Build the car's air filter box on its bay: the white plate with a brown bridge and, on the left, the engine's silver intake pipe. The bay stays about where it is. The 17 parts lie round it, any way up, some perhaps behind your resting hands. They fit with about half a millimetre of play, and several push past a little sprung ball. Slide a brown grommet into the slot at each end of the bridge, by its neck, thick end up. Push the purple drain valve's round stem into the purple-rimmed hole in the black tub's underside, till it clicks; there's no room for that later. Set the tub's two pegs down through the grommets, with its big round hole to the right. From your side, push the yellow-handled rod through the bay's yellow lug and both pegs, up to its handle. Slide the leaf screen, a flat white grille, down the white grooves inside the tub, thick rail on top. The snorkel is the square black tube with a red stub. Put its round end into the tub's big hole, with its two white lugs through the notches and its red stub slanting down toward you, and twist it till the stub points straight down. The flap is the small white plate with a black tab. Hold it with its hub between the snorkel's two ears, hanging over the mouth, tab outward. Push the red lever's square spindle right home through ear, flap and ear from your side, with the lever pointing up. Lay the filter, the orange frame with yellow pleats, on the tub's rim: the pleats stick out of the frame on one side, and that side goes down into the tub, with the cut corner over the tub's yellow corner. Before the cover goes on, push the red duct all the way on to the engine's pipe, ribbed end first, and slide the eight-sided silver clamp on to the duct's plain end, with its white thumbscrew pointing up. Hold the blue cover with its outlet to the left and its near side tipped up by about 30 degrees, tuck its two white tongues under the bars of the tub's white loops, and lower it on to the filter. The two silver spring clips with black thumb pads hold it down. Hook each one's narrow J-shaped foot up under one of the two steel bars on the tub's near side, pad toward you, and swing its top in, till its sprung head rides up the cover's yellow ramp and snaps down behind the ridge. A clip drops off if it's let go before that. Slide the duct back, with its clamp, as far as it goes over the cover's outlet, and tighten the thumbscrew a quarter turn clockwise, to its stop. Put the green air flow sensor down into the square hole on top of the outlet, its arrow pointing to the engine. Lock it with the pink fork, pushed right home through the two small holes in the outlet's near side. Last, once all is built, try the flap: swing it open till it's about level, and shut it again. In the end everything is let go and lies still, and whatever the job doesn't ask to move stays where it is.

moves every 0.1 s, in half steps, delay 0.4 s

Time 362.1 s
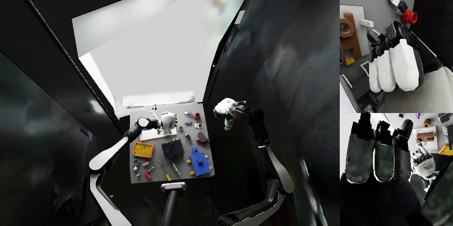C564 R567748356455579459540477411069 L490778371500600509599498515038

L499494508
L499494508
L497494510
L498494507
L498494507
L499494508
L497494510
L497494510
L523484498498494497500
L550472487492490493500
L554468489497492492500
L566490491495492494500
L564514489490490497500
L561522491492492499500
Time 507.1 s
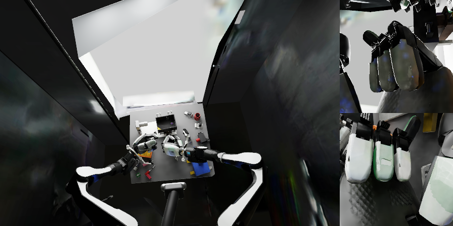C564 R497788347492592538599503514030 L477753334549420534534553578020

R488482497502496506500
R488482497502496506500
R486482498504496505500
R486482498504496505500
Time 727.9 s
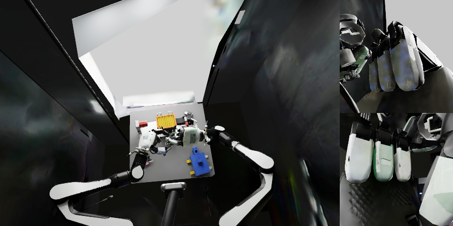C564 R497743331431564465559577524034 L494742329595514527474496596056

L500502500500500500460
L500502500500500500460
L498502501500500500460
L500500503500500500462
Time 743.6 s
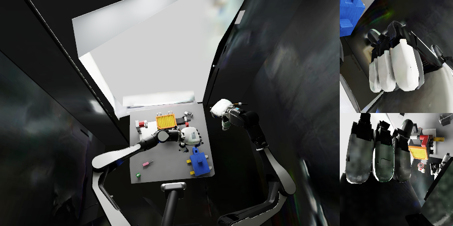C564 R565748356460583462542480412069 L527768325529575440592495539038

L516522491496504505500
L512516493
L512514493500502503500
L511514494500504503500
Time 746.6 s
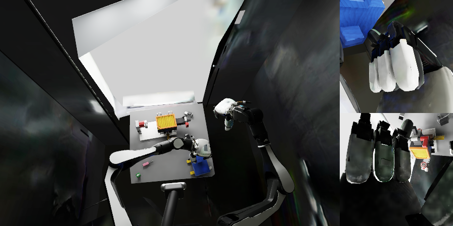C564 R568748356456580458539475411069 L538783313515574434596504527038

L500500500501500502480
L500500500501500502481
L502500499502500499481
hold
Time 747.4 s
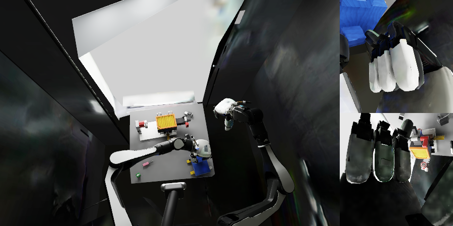C564 R568748356456580458539475411069 L538783313514574434596505526024

hold
hold
L496482505501496494490
L493464510500490490490
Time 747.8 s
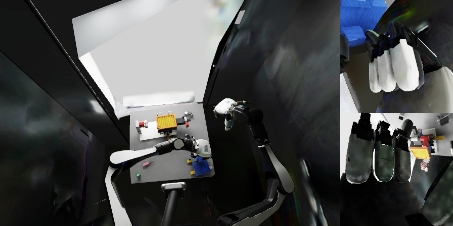C564 R568748356456580458539475411069 L538783313515574435596504526024

L482460513498480484490
L475460524500472480490
R484504515513498500500 L465462527498468481490
R468508527526496501500 L461462527498466484490
R454512535531492501500 L457458533500466487490
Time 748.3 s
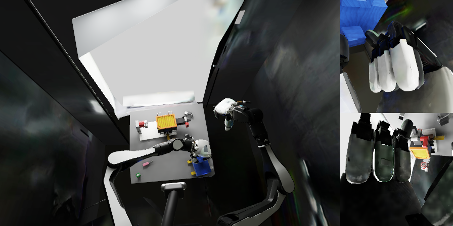C564 R568748356456580458539475411069 L539779313523573435595498531024

R449512536531492501500 L457454535502464489490
R444514535532492503500 L457454540503466490490
R437514533532490503500 L457456540501466492490
R459510519520494503500 L471474525501480494490
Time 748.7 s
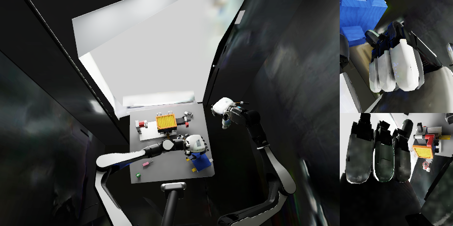C564 R562749361456584468542488410069 L533772318544569443585488551024

R459510516518494504500 L468474527500478497490
R450512520523494508500 L461466535502472499490
R443518518527494509500 L454458542499466498490
R438520514526492511500 L451456547496462498490
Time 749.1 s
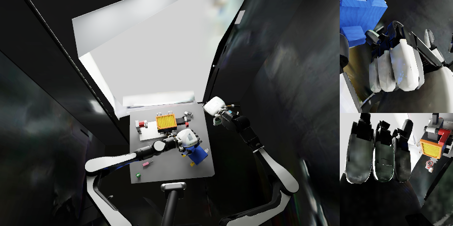C564 R553752366456588482546504411069 L526765325557568454573483566024

R459512506515494506500 L465470534499476498490
R462512503516496508500 L467472533498478501490
R459514506520496513500 L462470539497472502490
R471514502513498508500 L473472531497478500490
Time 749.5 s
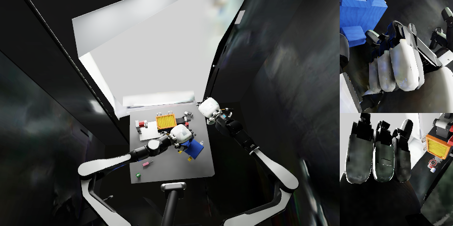C564 R544754370452587494548521415069 L519760331565568465560483578024

R469516499512496506500 L468472534496480501490
R463514498515498514500 L458474544492474503490
R472516499514498509500 L467474543496476501490
R470518493514500512500 L463474548492476503490
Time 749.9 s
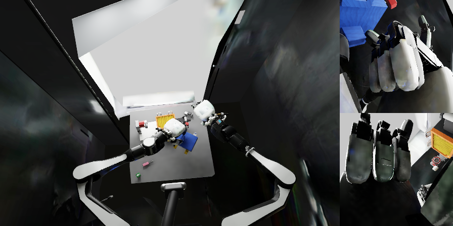C564 R537758371447585503549534419069 L511755339569569477544485589024

R468518491518502517500 L466472548486476505490
R469524486520502520500 L464468555482472503490
R470526483520504520500 L462470559481470504490
R480524483520506520500 L465476554478474504490
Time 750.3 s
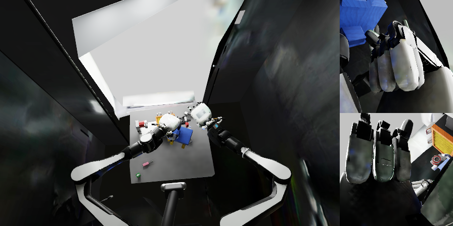C564 R531759371440579512545546424069 L504752345569571483531492595024

R485522484520508523500 L469480551475476504490
R489512488511506514500 L473484548473476501490
R491506494504502505500 L477488545473478501490
R494498499 L481492542471480502490
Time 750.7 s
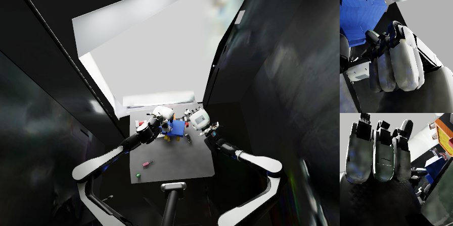C564 R527763369431568524535562430069 L495748355567573486513507599024

L486494538472482499490
L495494526483488498490
L497496522483488498490
L496498521480488497490
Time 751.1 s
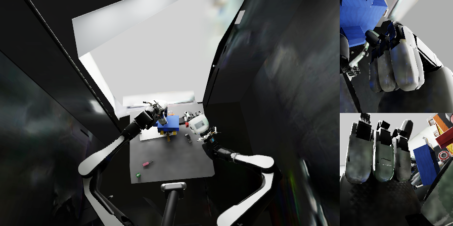C564 R526765367427562529530566431069 L489747362567571481499527596024

L498498521482488496490
L497500520484490495490
L499502516482490496490
L498506514482488496490
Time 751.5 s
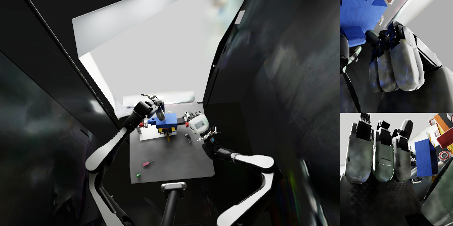C564 R526765367427562529530567432069 L487747365569568476491541591024

L500506513486490498490
L502500509493494498490
L505496506
L505494504
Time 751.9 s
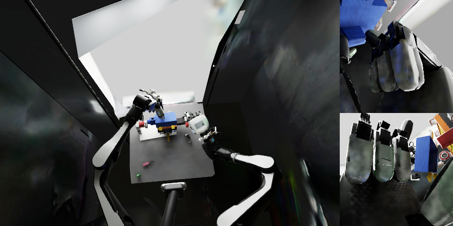C564 R526765367427562529530567432069 L486748368572564472487552584024

L504494505
L502494503
L502496503
L502496503
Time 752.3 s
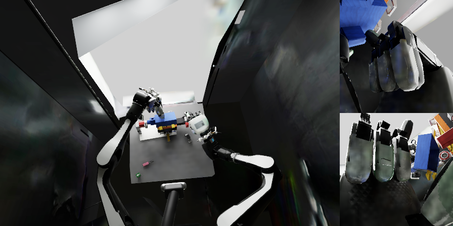C564 R526765367427562529530567432069 L486749368573563472485555582024

L501496504
L502496503
L502496503
L502496503
L501496504
L502496503
L502496503
L502496503
L504498509
L507502512
L507504512
L507504512
L505504514
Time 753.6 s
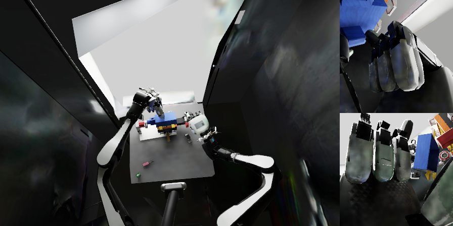C564 R526765367427562529530567432069 L486749369573563471485555582024

L504504515
L503502510
L502498506
L502496503
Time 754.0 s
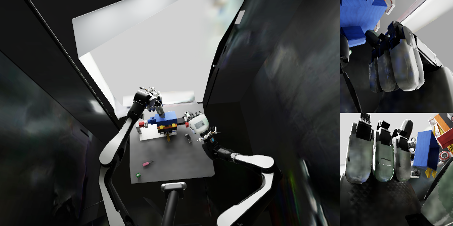C564 R526765367427562529530567432069 L486750370573563471485555582024

L502496503
L502496503
L502496503
L502496503
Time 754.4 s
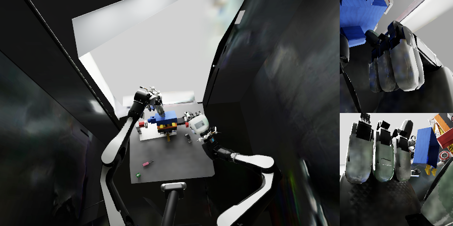C564 R526765367427562529530567432069 L486750371573562472485555582024

L502496503
L502498503
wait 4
L503500498501500502490
L505500496501502502490
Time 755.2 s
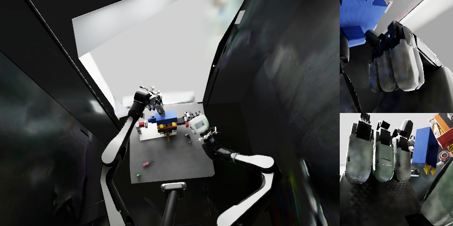C564 R526765367427562529530567432069 L486750372573562472485555582024

L503502498
L500502497
hold
L499502498
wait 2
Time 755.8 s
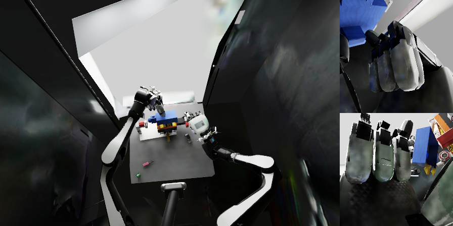C564 R526765367427562529530567432069 L487750372573563472485554583024

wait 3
L498502501498502501490
L498504501
L497504502
L497502500497498500490
L498502501
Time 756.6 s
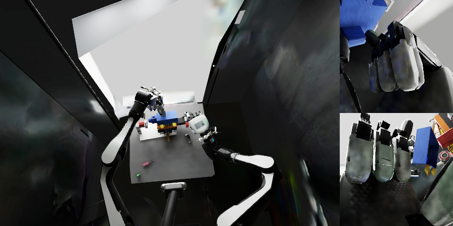C564 R526765367427562529530567432069 L487750371572563471486554583024

hold
L500500500
hold
hold
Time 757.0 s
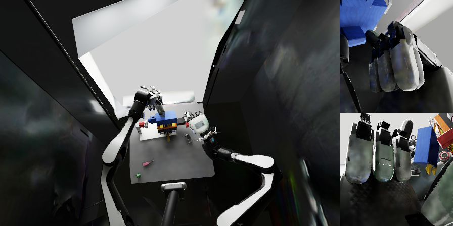C564 R526765367427562529530567432069 L486751372572563471485555582024

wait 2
L500502503
L499506508
L498508511
L500508510
L500508510
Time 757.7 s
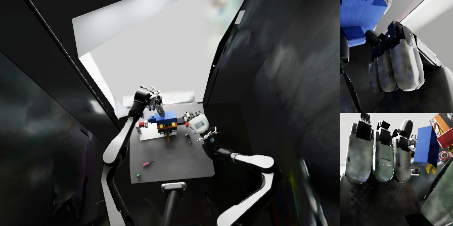C564 R526765367427562529530567432069 L486751372572563471485555582024

L500508510
L500508510
L500508510
L500504507
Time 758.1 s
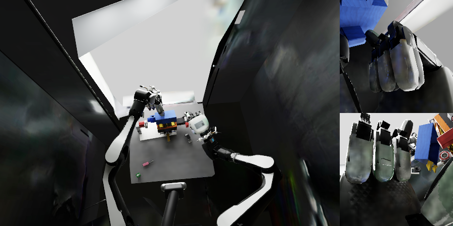C564 R526765367427562529530567432069 L485752374572563471485555582024

hold
hold
hold
hold
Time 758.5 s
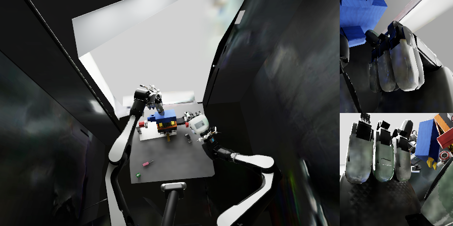C564 R526765367427562529530567432069 L485753375572563471485555582024

hold
L496502495508500501506
L496504491515498504500
L498502481522502503500
L497502480528504504500
L498504477529506505500
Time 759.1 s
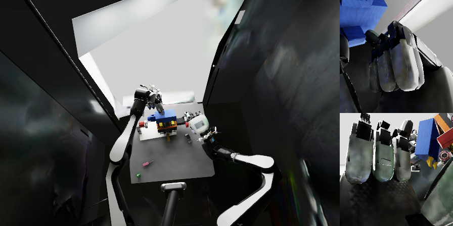C564 R526765367427562529530567432069 L485754376572563472485555582024

L499506476530506507500
L501508474532504506500
L501508474532506506500
L501508474529506505500
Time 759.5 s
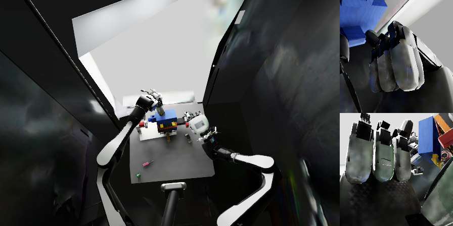C564 R526765367427562529530567432069 L486754373570569485482538591024

L501508474526504505500
L500508480518504504500
L501508484511504504500
L499506488512502503500
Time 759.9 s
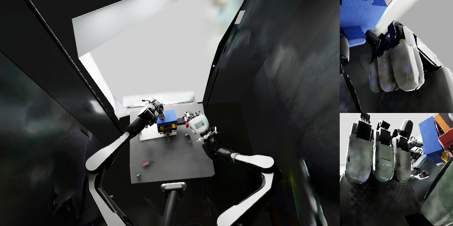C564 R526765367427562529530567432069 L487755370568573500481518597024

L500506490512502503500
L499508488512502503500
L500506490510502503500
L500504490507502502500
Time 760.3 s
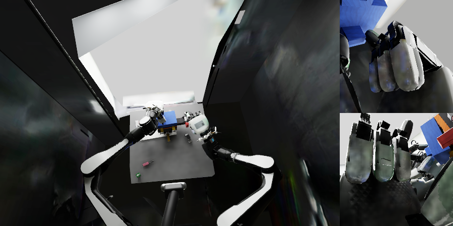C564 R526765367427562529530567432069 L487756368567574507482507598024

L501500494
L502498499
hold
hold
